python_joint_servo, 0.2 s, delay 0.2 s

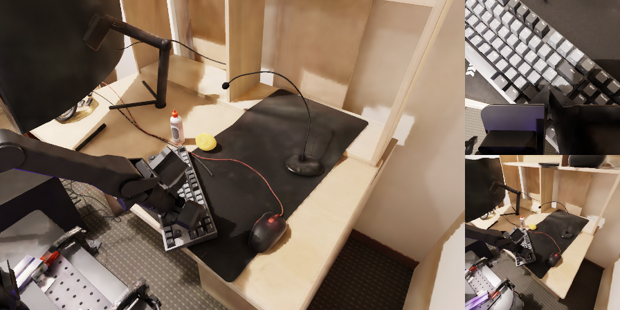R joints -16 101 54 -17 -11 -20, 380 -74 46, 47 7 -88, 12 -99 -1, 0. Camera 87 -459 638, 61 44 -66, 58 -82 0
arm.servo_j([-0.279, 1.764, 0.943, -0.292, -0.196, -0.351])
arm.gripper.move(0.000)

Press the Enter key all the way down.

arm.servo_j([-0.270, 1.778, 0.927, -0.259, -0.178, -0.351])
